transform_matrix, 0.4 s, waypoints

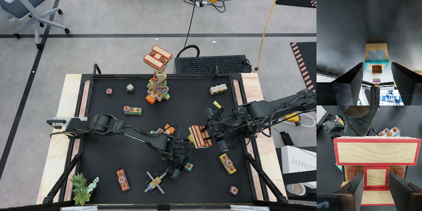R -70 -189 187, -17 68 -72, 97 25 0, 31. L -179 -125 41, -31 -54 -78, 86 -50 0, 38. Camera -295 17 1010, 41 0 -91, 0 -100 0
right matrix: -0.175 0.969 -0.174 -0.070 0.694 0.247 0.677 -0.189 0.699 -0.003 -0.715 0.187; gripper: 0.031
left matrix: 0.392 0.865 -0.315 -0.179 0.671 -0.503 -0.545 -0.125 -0.629 0.002 -0.777 0.041; gripper: 0.038

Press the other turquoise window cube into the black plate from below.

right matrix: -0.174 0.969 -0.175 -0.070 0.694 0.247 0.676 -0.189 0.699 -0.004 -0.715 0.187; gripper: 0.000
left matrix: 0.420 0.850 -0.317 -0.160 0.735 -0.524 -0.431 -0.055 -0.533 -0.052 -0.845 0.076
